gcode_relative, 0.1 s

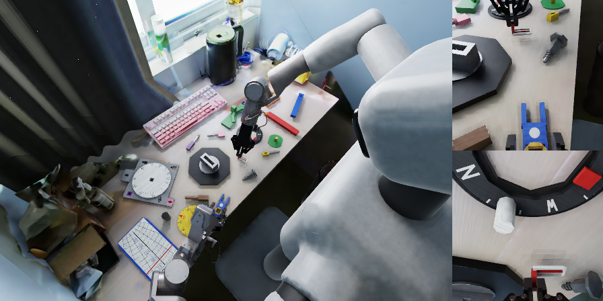R 374 -93 35, -19 46 -87, -93 -37 0, 4. L 278 109 23, 28 -86 -43, -95 -31 0, 38. Camera 91 256 798, 37 -36 -85, -69 -72 0

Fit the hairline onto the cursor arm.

T1 G91 G1 X0.0 Y0.0 Z0.0 A0.0 B0.0 C0.0 S0.0
T2 G91 G1 X0.8 Y-1.2 Z-0.4 A0.0 B0.0 C0.0 S39.3
